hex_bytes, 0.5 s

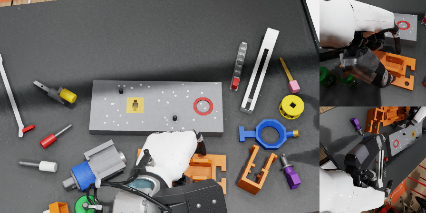R 243 610 263, -91 41 9, 7 -5 100, 95, tips 12 46 184, 1 163 180, -11 82 116, -28 85 117, -46 87 119. L 71 735 199, 50 86 -3, -6 0 -100, 49, tips 6 -68 187, -4 -136 182, -16 -83 118, -33 -83 117, -51 -87 118. Camera 769, 0 92 39, 100 0 0

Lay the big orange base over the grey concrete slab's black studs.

800800800800800800000800800800800800800800800800800800800800800800800800800800800800FEE7FF7A17EE7FE8577F2800800800800800800800800800
